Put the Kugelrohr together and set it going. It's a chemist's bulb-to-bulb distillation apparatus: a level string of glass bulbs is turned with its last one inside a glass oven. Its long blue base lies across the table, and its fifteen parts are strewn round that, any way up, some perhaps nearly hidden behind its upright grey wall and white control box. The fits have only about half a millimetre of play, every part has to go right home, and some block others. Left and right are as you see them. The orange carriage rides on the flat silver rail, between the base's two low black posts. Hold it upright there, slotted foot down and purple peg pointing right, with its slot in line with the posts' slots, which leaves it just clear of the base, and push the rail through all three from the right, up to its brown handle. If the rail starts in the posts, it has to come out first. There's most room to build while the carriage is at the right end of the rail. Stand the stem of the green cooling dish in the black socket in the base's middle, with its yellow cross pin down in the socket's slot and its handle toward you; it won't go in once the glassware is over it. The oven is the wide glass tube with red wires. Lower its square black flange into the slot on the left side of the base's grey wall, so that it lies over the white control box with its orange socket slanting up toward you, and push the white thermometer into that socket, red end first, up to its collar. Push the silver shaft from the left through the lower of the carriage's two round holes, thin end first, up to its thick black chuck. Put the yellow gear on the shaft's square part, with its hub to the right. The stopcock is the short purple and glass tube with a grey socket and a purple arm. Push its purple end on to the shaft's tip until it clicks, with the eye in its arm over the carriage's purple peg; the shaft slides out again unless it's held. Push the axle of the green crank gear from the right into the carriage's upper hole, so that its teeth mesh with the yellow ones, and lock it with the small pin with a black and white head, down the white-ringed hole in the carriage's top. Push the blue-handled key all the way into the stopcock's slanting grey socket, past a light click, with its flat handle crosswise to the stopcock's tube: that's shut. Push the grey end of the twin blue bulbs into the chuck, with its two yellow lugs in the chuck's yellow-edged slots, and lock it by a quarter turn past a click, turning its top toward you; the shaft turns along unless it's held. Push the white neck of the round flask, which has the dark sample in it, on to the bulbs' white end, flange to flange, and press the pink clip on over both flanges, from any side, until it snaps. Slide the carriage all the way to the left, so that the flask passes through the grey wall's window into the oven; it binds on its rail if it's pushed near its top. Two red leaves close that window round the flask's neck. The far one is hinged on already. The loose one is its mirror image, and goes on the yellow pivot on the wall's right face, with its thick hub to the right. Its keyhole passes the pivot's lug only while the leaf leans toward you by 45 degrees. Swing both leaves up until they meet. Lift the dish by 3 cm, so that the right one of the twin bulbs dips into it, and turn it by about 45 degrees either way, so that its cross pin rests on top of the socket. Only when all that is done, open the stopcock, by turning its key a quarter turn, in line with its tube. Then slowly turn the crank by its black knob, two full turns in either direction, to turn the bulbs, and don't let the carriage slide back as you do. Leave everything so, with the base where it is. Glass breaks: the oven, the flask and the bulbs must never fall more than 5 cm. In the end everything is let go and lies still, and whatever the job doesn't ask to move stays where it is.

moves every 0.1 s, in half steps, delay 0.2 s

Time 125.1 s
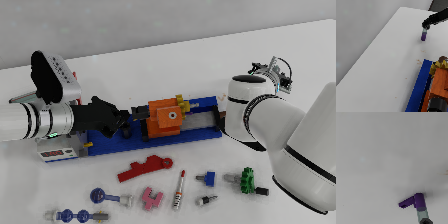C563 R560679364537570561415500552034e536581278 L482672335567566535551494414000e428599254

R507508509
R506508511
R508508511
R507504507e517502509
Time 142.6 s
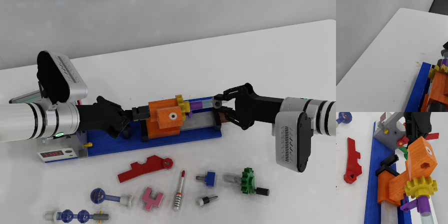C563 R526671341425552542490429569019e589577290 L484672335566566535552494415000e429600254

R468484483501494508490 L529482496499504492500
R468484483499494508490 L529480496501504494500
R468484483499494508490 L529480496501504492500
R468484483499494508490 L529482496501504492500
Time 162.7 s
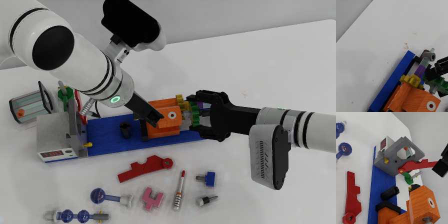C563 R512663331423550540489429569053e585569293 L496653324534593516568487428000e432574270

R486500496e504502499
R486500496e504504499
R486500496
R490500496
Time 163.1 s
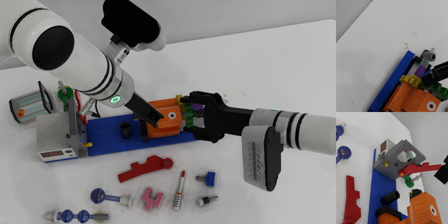C563 R509663330423550540489429569053e584569293 L496653324534593516568487428000e432574270

R486498496
R485498496
R488498496
R494498497
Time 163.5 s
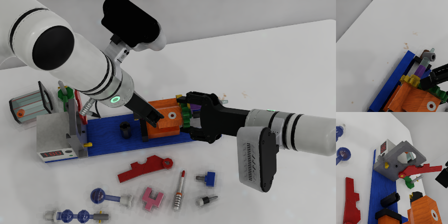C563 R507663330423550540489429569053e584569293 L496653324534593516568487428000e432574270

R494498497
R494498497
R494498497
R494498497
R494498497
R494498497
R496500497 L503500494495484495525
R500500500 L508502487487470492525
R500500500500500500514 L508504485485470492519
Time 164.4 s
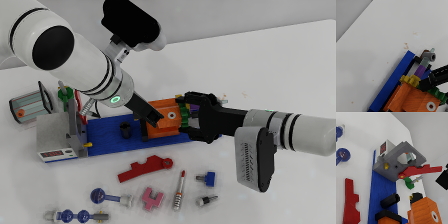C563 R507662330424551540489429570053e584569293 L496653324535592516570486430002e432574270

R498498500500500500510 L510502487485470494500
R509492493500500500508 L511504483485468494500
R522484487 L513502484485470492500
R537476484 L510504485485470492500
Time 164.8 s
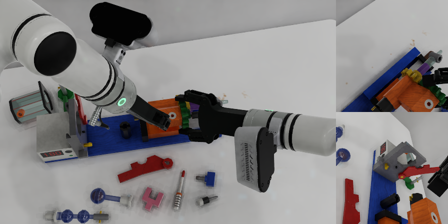C563 R507662330423550540489429569061e584569293 L498654321536592514583476450024e432575270

R546472479 L510504485485468492500
R530482487 L513504484485468492500
R512494498 L510504485485470494500
L510504485485470494500
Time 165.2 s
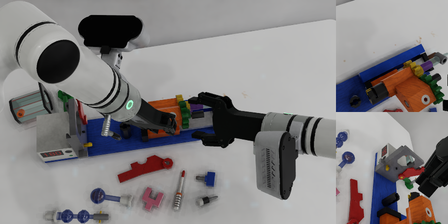C563 R512658326423550540489429569061e589564293 L500655318538592513590467471024e431577270

L510502485485468492500
L510502485485468492500
L508504485485468492500
L510504485485470492500
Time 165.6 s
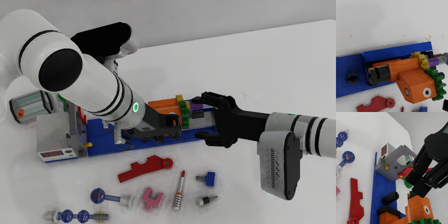C563 R514657326423550540489429569061e590564293 L502655315540591511592460501024e431578269

L510504485485470494500
L512504488485468494500
L510504485485468492500
L510506485485470492500
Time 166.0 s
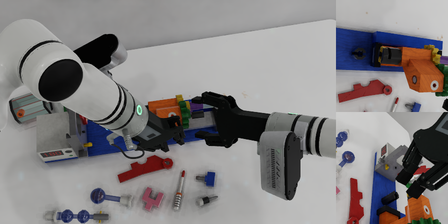C563 R514657326423550540489429569061e590564293 L504656312542590510586457527024e430580268

L510508487485470492500
L512508488487468492500
L510512485485468492500
L510514485485470492500
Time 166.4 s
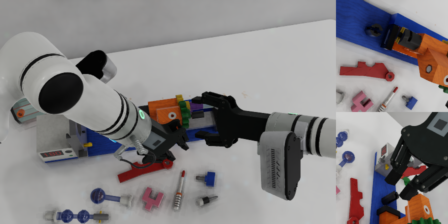C563 R514657326423550540489429569061e590564293 L506658309544589510574457552024e430583266

L510518485485468494500e493510491
L512518486485468492500e493510491
L510516485485470492500
L508518487485468494500
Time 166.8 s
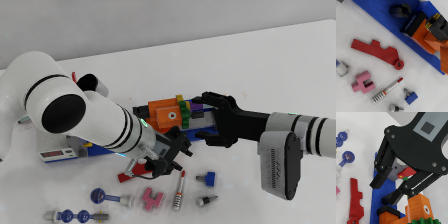C563 R514657326423550540489429569061e590564293 L508661306546588511557461573024e429586264

L511520483485468494500
L511520483485470492500
L511518483485470492500
L510518485485468492500
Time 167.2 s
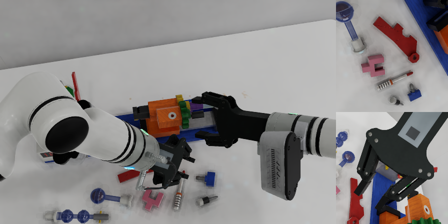C563 R514657326423550540489429569061e590564293 L510665303548587512535468588024e428590262

L511518483485468492500
L511520483485468492500
L513520484485470492500
L511518483485470494500
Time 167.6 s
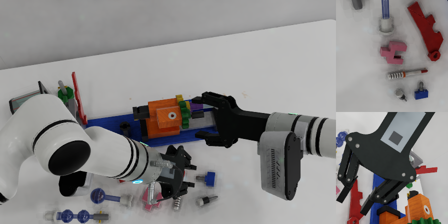C563 R514657326423550540489429569061e590564293 L512669300550586515511477597024e428595258

L510518485485468494500
L507510491493482495500
L508510489493486495500
L507510491491480495500
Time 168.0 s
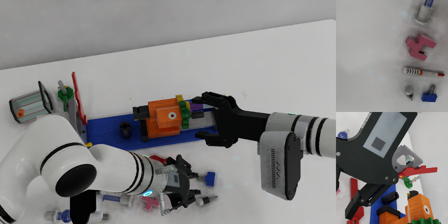C563 R514657326423550540489429569061e590564293 L513672297550585517489487599024e429600254

L508512489491480495500
L507510491491482495500
L507510491491482495500
L507510491490482496500
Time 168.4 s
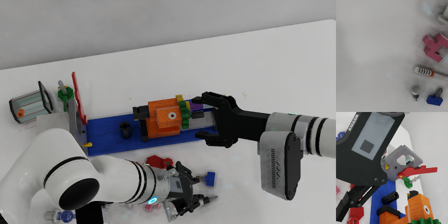C563 R514657326423550540489429569061e590564293 L515674295551584518476494597024e429603251

L505508493494486497500
L503504496498494498500
L500500498
hold
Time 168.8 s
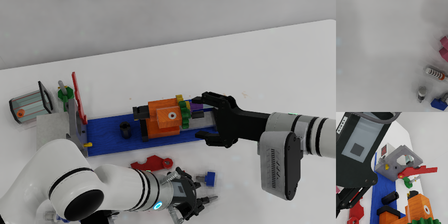C563 R514657326423550540489429569061e590564293 L516676294551584519465500594024e430605249

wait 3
L498530502
L495556503500502498500
L494562499
L498540500
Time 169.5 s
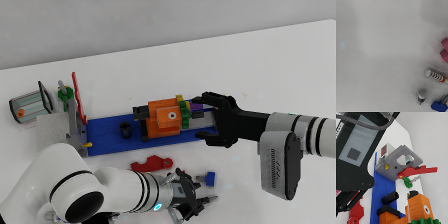C563 R514657326423550540489429569061e590564293 L515680294551584519466499594024e431607247

L508530499498502498500
L514526502
L514524502
L516518502
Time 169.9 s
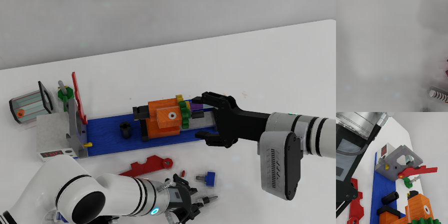C563 R514657326423550540489429569061e590564293 L515689295552583518467500594024e433609246

L512516500
L510512500
L506508499
L508506501
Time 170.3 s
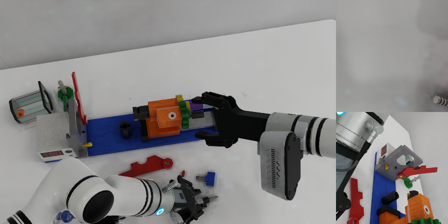C563 R514657326423550540489429569061e590564293 L517693295552583518466501594024e436610246

L510510502
L510512502
L508506499
L504500499500500500476
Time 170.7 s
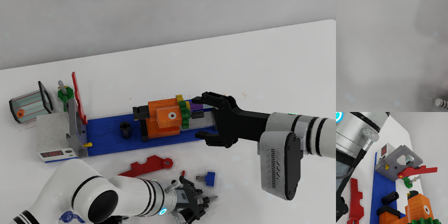C563 R514657326423550540489429569061e590564293 L518694296552583518466500594024e437611246

L502500500500500500476e497494508
L502500500500500500487e497494508
L498500502500500500489
L498500502500502500489
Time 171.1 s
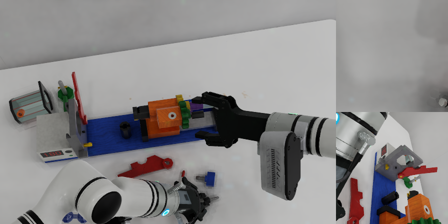C563 R514657326423550540489429569061e590564293 L519695295553583518466501594012e438611247

L498500500500500500489
hold
hold
hold
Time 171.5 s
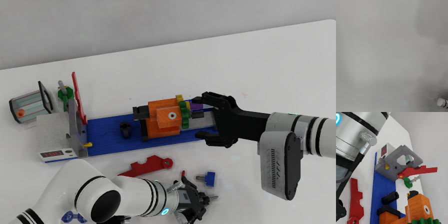C563 R514657326423550540489429569061e590563293 L519695296553583518467501594012e438610247

hold
R493472519504492488500 L500466500
R486444538505484479500 L500432502
R481424556510480475500 L496432512512514504490
R486432552511478471500 L490448515521526509490
